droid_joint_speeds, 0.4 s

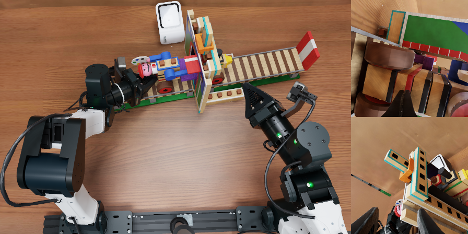R joints 11 37 27 3 -16 55, 284 -148 299, 89 44 -9, 18 -54 -82, 34. L joints -5 107 42 36 50 -74, 401 79 121, 49 -82 -29, 25 -19 95, 0. Camera 22 33 910, 31 -2 -95, -3 -100 1

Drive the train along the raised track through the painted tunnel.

[-0.28, 0.28, -0.11, 0.27, -0.20, 0.64, 0.67, -0.14, 0.05, 0.07, 0.03, -0.12, -0.08, 1.00]
